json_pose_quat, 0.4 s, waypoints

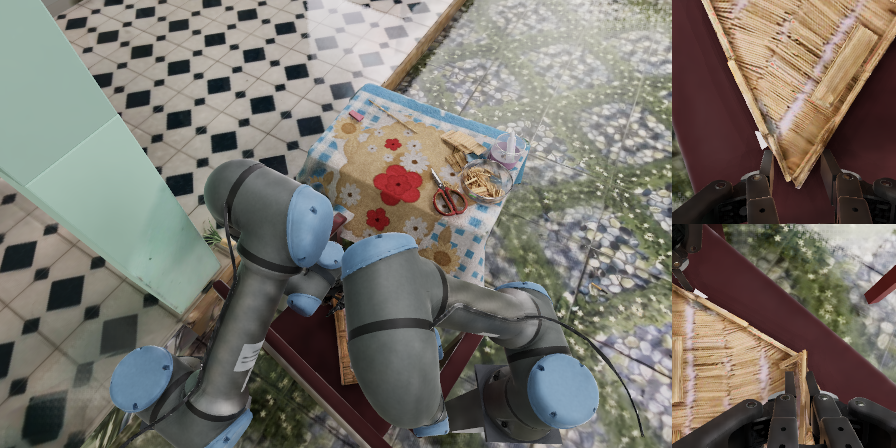R 226 -86 -185, 50 -11 -86, 2 -99 14, 9. L 319 43 -219, -2 -3 -100, -64 77 -1, 38. Camera -101 5 945, 52 3 -86, 3 -100 -2
{"right": {"position": [0.226, -0.086, -0.185], "rotation": [0.065, 0.964, 0.028, 0.255], "gripper": 0.009}, "left": {"position": [0.319, 0.043, -0.219], "rotation": [0.012, 0.340, -0.940, 0.010], "gripper": 0.038}}

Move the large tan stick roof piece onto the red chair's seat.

{"right": {"position": [0.228, -0.086, -0.191], "rotation": [0.061, 0.966, 0.028, 0.249], "gripper": 0.003}, "left": {"position": [0.321, 0.043, -0.223], "rotation": [0.012, 0.340, -0.940, 0.011], "gripper": 0.014}}
